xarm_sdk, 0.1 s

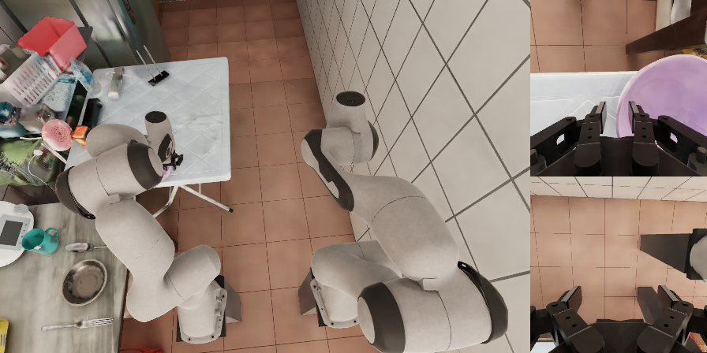R 319 -245 307, -5 -1 -100, -100 -3 5, 85. L 539 384 73, -2 16 -99, 0 99 16, 27. Camera -146 4 1164, 48 -3 -88, -10 -100 -2
right.set_servo_cartesian([319.3, -244.9, 306.8, 177.1, -0.7, -88.5])
right.set_gripper_position(849)
left.set_servo_cartesian([539.1, 384.4, 72.7, 170.8, -1.1, 180.0])
left.set_gripper_position(269)

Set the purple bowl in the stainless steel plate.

left.set_servo_cartesian([547.5, 384.0, 63.5, 171.5, -0.3, 180.0])
left.set_gripper_position(0)
